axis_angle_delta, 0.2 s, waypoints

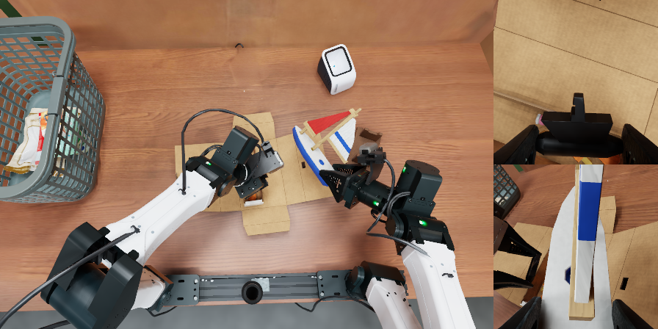R 255 -171 159, 61 67 -42, 46 -73 -50, 44. L 272 -6 88, 23 -48 -85, -91 -42 -1, 51. Camera 60 30 793, 33 -1 -95, -3 -100 0

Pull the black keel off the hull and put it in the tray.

right position: -0.6 0.1 -1.3; rotation: 0.03 1.00 0.00 2.9; gripper: 0.0
left position: 4.1 1.2 0.3; rotation: 0.65 0.08 -0.75 15.3; gripper: 4.5
